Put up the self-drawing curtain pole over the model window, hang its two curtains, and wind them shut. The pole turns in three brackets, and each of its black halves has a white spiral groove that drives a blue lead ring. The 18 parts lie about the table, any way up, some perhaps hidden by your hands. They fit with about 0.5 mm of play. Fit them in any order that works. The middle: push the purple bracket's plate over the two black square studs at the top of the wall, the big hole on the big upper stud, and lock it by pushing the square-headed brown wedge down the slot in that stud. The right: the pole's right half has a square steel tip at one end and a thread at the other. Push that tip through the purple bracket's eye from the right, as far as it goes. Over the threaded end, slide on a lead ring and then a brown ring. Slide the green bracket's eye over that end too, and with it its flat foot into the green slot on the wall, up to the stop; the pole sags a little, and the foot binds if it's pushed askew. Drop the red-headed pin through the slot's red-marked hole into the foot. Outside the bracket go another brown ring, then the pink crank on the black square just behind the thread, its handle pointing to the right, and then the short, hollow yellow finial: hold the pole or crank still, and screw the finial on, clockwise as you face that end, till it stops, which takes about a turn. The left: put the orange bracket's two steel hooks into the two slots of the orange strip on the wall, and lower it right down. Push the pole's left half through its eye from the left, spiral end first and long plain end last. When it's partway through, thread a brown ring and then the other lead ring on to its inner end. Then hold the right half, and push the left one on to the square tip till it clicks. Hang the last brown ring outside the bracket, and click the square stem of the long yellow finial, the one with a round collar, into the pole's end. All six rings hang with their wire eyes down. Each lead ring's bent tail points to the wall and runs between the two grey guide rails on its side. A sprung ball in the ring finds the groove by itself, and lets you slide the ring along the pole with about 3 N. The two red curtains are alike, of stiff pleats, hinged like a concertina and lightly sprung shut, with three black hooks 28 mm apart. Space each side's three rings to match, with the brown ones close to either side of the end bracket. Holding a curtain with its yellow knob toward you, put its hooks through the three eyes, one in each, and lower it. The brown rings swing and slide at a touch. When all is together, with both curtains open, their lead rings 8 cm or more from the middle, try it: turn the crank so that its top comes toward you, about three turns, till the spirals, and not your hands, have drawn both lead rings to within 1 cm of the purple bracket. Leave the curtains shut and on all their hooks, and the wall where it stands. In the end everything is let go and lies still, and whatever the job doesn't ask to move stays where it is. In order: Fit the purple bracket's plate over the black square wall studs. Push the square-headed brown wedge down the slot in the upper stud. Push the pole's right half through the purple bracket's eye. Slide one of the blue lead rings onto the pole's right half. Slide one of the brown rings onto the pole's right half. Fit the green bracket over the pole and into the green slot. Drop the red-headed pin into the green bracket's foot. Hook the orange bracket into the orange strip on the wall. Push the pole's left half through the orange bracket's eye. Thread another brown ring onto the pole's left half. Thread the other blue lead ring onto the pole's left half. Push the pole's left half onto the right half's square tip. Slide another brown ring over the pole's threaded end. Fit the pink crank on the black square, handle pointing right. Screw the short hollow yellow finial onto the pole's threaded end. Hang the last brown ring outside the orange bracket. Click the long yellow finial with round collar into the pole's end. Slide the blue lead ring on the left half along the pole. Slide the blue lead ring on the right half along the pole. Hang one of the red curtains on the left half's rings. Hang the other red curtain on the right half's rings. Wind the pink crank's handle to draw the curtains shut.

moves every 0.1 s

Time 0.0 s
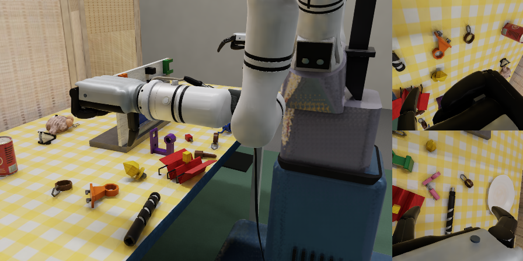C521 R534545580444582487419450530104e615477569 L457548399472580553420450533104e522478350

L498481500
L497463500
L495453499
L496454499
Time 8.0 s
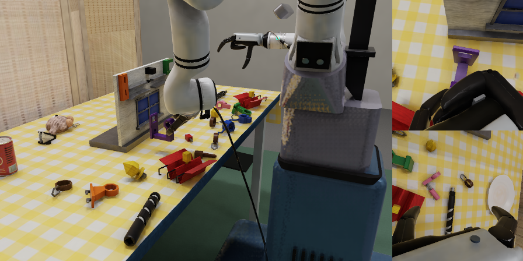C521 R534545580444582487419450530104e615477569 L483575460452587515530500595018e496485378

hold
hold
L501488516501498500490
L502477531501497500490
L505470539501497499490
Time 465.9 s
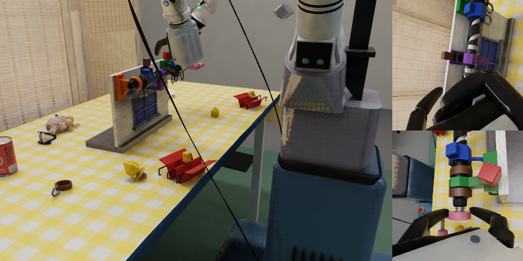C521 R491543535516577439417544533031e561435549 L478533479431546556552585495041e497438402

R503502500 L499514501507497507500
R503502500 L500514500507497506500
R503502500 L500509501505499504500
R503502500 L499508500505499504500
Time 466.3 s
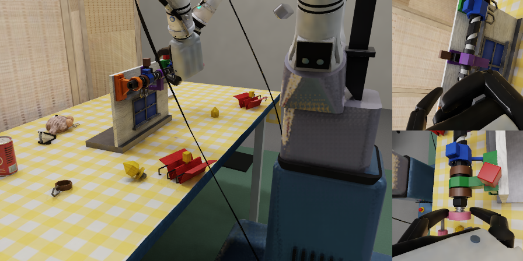C521 R491543535516577439417544533031e561435549 L478537480426535558545589504041e497439400

R503502500 L500508499505499504500
R503502500 L501508498505499503500
R503502500 L500508499505499503500
R503502500 L501508498505499503500
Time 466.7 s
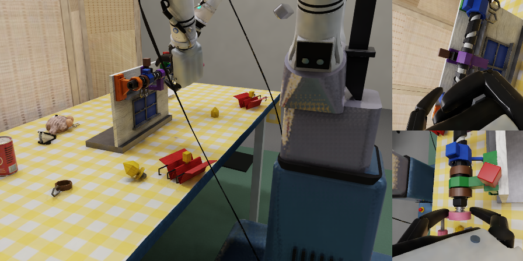C521 R491543535516577439417544533031e561435549 L478540479424527559540591511041e496441399

R503502500 L501506499504499503500
R503502500 L501503499
R503502500
R502502500
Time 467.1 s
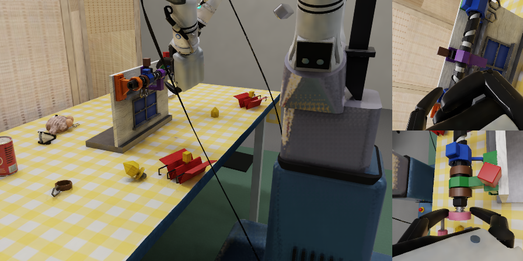C521 R491543535516577439417544533031e561435549 L478542479423524559539591514041e496442399

R502502500
R503502500
R503502500
R502502500
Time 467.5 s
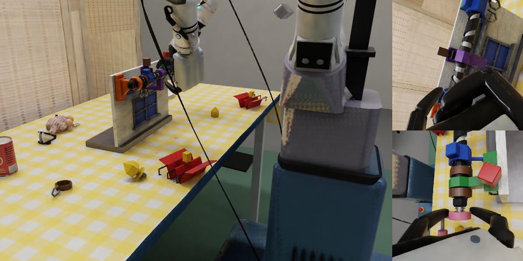C521 R491544535516577439417544533031e561435549 L478542479423524559539591514041e496442399

R502502500
R502502500
R502502500
R502502500
R502502500
R502502500
R502502500 L493502505
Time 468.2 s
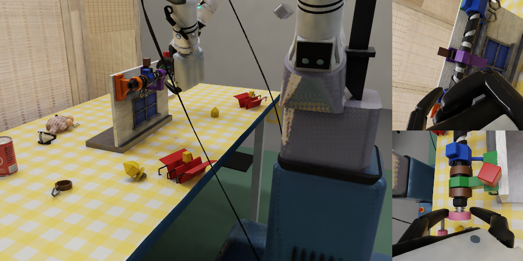C521 R491544535516577439417544533031e561435549 L478542479423524559538591514041e496442399

R502502500 L488504509
R502502500 L491503507
R502502500 L494504505
R502502500 L493504505
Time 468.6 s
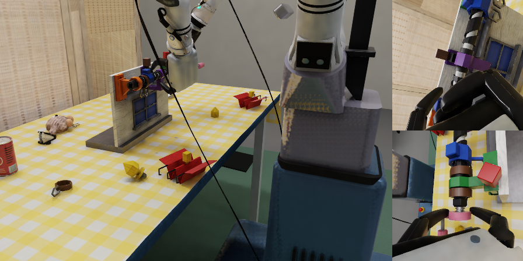C521 R491544535516577439417544533031e561435549 L474543482423523559538591514041e494445400

R502502500 L493503505
R502501500 L495502504
R502501500 L495502503
R502502500 L495503503
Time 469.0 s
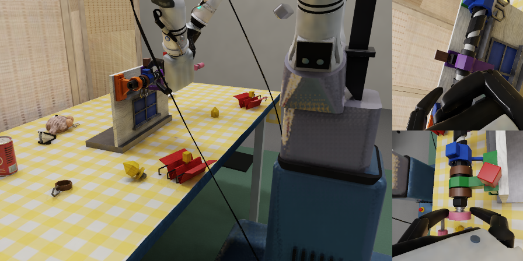C521 R492544535516577439417544533031e561435549 L471543484423523559538591514041e493447401

R502502501 L496503503
R502501501 L497502502500500499488
R502501500 L498501502500500499488
R502501501 L499501501500499499471
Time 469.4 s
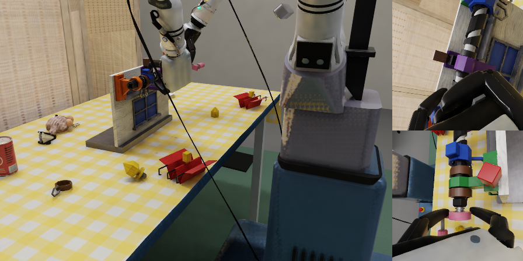C521 R492544535516577438417544533031e561435549 L470544485423524559539591514026e493448401

R502501501 L500501500500500500476
R501501501 L500501500500500500483
R501501501 L500501500500500500483
R502501501 L500501500500500500483
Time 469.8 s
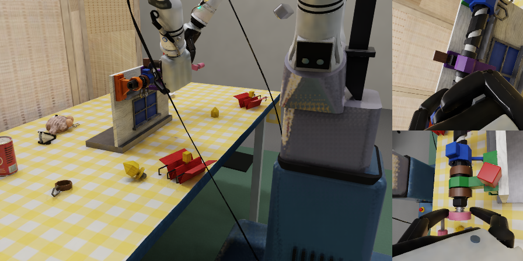C521 R492544535516577438417544533031e561435549 L470544485423524559539591514023e493448401

R502501501
hold
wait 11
R501501500 L500501499502500506490
R501501499 L500501499505500512490
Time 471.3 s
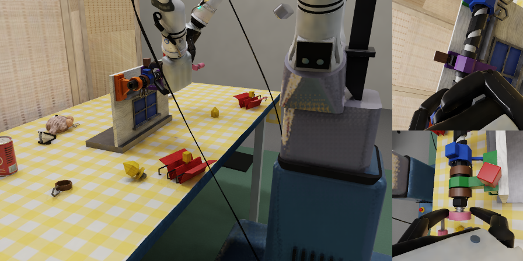C521 R492544534516577438417544533031e561435548 L470544485422517560533593516023e493447405

R501500498 L500500500506500515490
R500500498 L500500500506500516490
R499501498 L500500499506500516490
R499501498 L500501499506500515490
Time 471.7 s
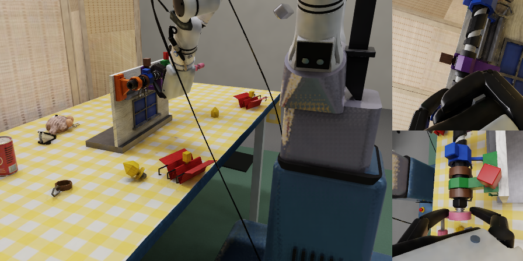C521 R492544534517577439417544534031e560435548 L470544485421493561511596525023e496446420

R499501498 L501501500506499514490
R500502497 L501501500506499514490
R501501497 L501501500507499515490
R502500497 L501501500507499515490
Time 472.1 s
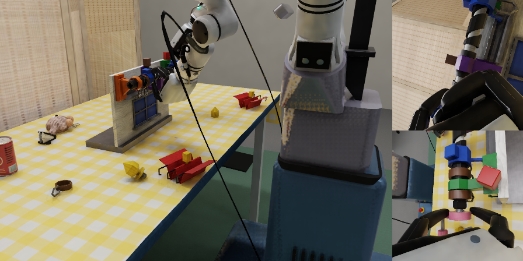C521 R491544534516577439417544534031e560435548 L470544485425471559489594533023e494457429

R501500497 L501501499504499508490
R500500497 Le497509496
R500500498 Le498502495
R500500498
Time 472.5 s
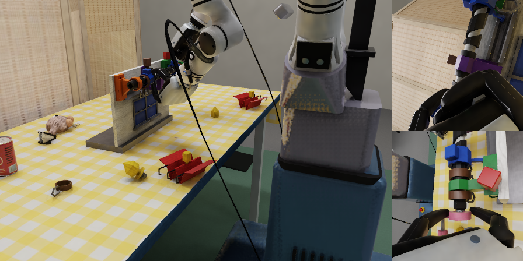C521 R491544533517577439417544534031e560435548 L470544485426466558485592535023e493463429

R499500498
R499500498
hold
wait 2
R500501498 L500501500498500493490
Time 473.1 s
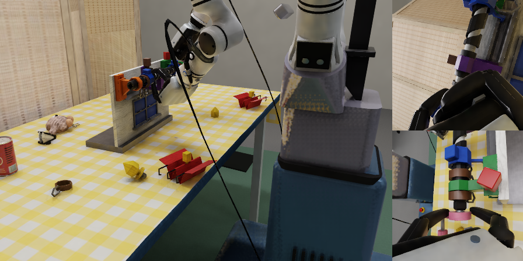C521 R491544533517577439417545534031e560435548 L470544485425467558487593535023e493461428

R500501497 L500501500495500487490
R500501497 L500501500493501485490
R500500496 L500501500493501485490
R500500496 L500501500493501485490
